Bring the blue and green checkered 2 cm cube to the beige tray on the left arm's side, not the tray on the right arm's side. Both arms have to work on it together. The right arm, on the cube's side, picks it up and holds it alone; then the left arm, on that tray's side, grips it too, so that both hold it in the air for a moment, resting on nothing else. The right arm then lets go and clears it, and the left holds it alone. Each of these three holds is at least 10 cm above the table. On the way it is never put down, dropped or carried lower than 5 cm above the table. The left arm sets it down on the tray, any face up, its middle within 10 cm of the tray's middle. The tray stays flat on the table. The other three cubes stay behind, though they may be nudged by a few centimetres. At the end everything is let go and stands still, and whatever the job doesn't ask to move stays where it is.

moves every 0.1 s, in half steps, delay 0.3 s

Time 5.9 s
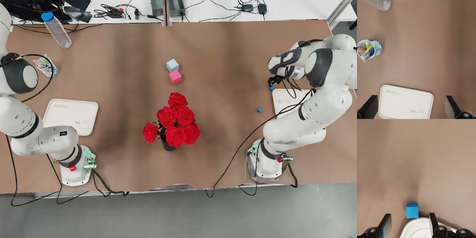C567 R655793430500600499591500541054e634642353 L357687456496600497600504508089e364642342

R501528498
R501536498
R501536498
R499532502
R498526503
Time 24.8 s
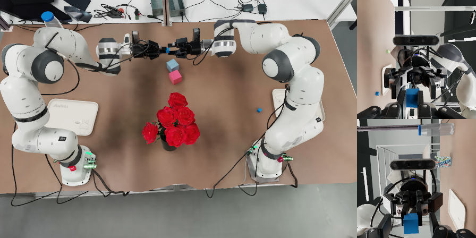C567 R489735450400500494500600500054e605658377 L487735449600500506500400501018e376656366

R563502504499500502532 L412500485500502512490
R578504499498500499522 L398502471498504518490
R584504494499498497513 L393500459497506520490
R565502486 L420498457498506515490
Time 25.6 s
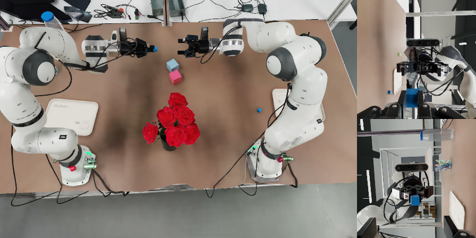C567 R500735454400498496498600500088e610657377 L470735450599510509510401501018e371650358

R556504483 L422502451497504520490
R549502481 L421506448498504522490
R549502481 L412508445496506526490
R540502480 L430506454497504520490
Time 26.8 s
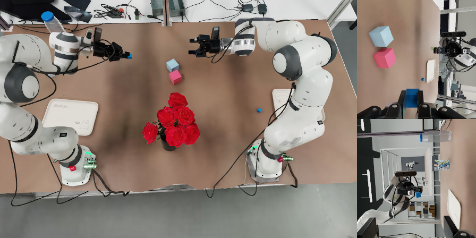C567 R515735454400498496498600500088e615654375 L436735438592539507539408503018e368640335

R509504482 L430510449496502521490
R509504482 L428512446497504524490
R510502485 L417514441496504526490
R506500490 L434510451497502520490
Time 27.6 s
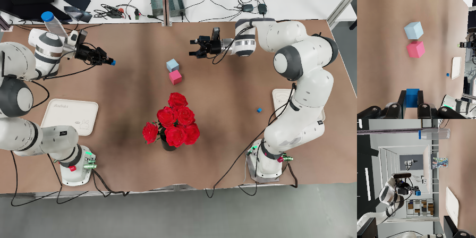C567 R516735452400500494500600500088e615654374 L414737429581558507557418504018e368638320

L435510445496504521490
L431512440496504521490
L420516436494504525490
L437512446496504518490
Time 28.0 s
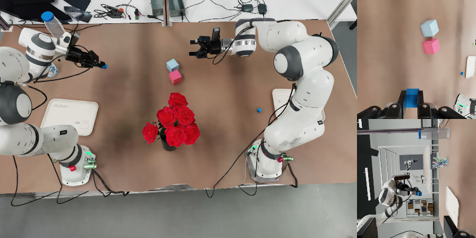C567 R516735452400500494500600500088e615654374 L403738423574567507567426504018e369638313

L436514444496504518490
L431516440494504520490
L421520434492504524490
L438516445493504519490
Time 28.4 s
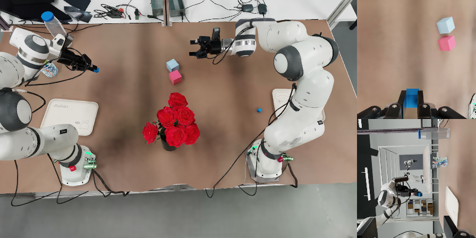C567 R516736452400500494500600500088e615654374 L393740419567574507574433504018e370638308

L439516443493504519490
L435520438494504520490
L424524433492504524490
L441520444494504517490
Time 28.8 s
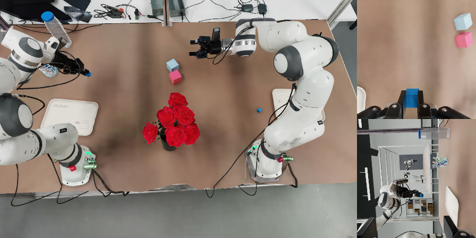C567 R516736452400500494500600500088e615654374 L382742414559581506580441505018e372638303

L438522445496504518490
L434528443494504520490
L423534438494504525490
L439528450496504521490
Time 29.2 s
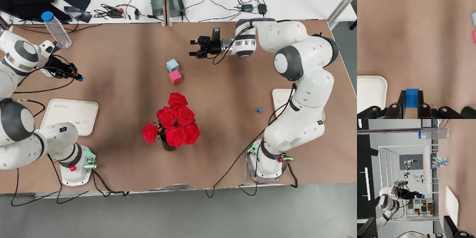C567 R516736452400500494500600500088e615654374 L372744408551586505586449506018e374639299

L439534450496504521490
L436540448498504522490
L427548443496504526490
L444540451497504520490
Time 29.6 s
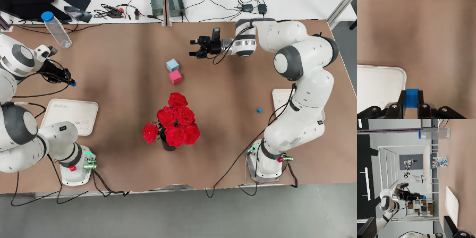C567 R516736452400500494500600500088e615654374 L362748402542591504590458507018e376640296

L445546452496506521490
L443554452498506522490
L436566448496508526490
L452554456496508521490
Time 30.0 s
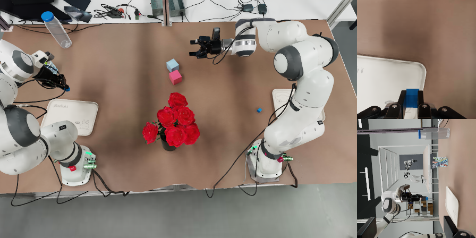C567 R516736452400500494500600500088e615654374 L353753397532595504594468508018e378641294

L460562458494508520490
L462572462495510523490
L459586460496510526490
L469572467494508520490
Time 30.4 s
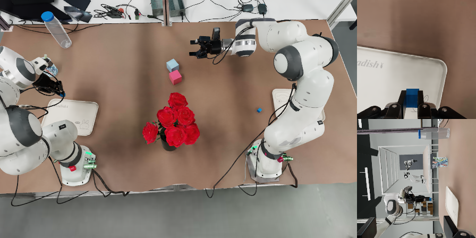C567 R516736452400500494500600500088e615654374 L344761392521598504597478510018e379641294

L477580469491508518490
L480588476491506518490
L480602478491506518490
L487584480492506514490
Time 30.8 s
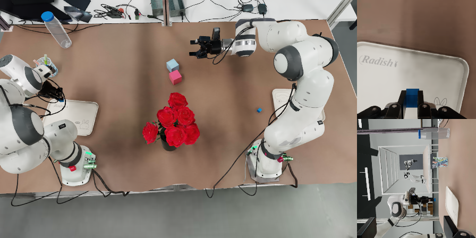C567 R516736452400500494500600500088e615654374 L339770388511599504599489508018e379641297

L493586481490506508490
L497582486491506506490
L497582489491504504490
L502576489491504504490
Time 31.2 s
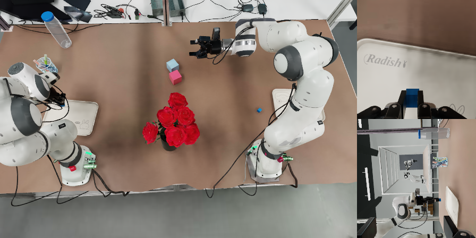C567 R516736452400500494500600500088e615654374 L337780387503600504600497508018e377639303

L504568490490504501490
L505558492493506500490
L507550493494506499490
L507544493494506499490
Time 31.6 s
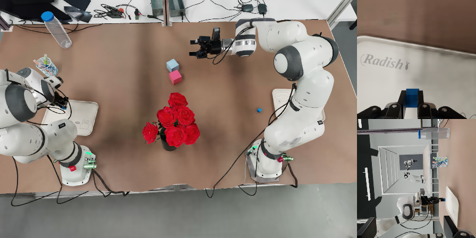C567 R516736452400500494500600500088e615654374 L336789386500600503600500508018e372638313

L507540493494506499490
L507534493494506499490
L507532493494504499490
L509532494494504499490
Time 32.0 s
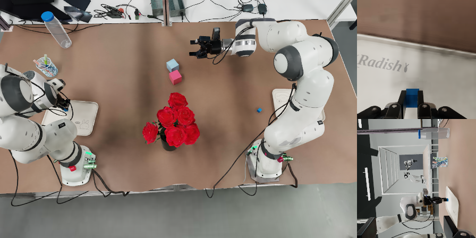C567 R516736452400500494500600500088e615654374 L335794386500600503600500508018e368638321

L508530495494504499490
L508526495494506499490
L508522495494506499490
L509518496495506497490
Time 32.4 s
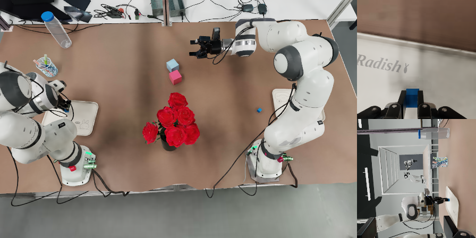C567 R516736452400500494500600500088e615654374 L335797386499600503600501508018e365638324

L508514498495504497490
L508514498495504497490
L508514498495504497490
L509514496495504497490
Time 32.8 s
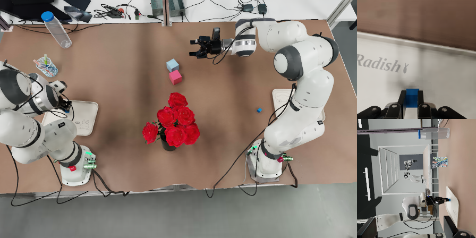C567 R516736452400500494500600500088e615654374 L335798386499600502600501508018e364638326

L509514496495504497490
L509514496495504497490
L509514496495504497490
L509514496495504497490
L507512497495504497490
L506508499497504498490
L501504498
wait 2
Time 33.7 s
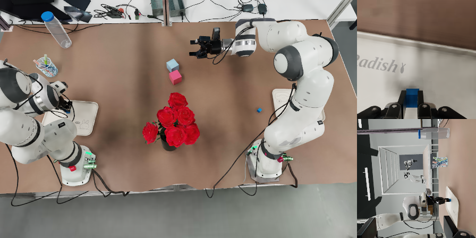C567 R516736452400500494500600500088e615654374 L336800385500600501600500508018e363638327

hold
L499502497497504501527
L499502497497504501527
L499502497498502499527
L501500498498500499519
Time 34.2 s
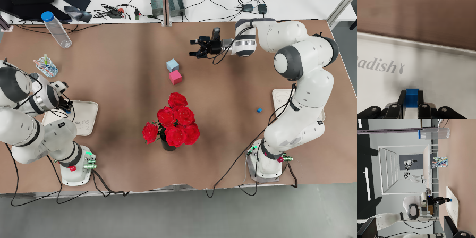C567 R516736452400500494500600500088e615654374 L336800386500600501600500507018e363639328

L501500498498500499510
hold
hold
hold
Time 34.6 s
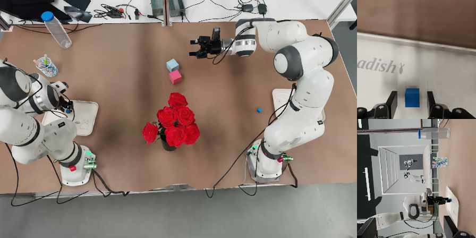C567 R516736452400500494500600500088e615654374 L336800385500600500600500506044e362639328

hold
hold
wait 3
L500468500500500500540
L498440499500500500540
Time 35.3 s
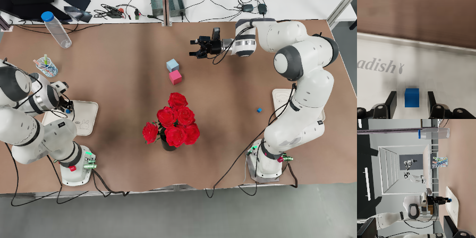C567 R516736452400500494500600500088e615654374 L336800385500600500600500506045e362639328

L497392501502500501540
L497354501505500503532
L500342500508502503524
L506346499510502504515
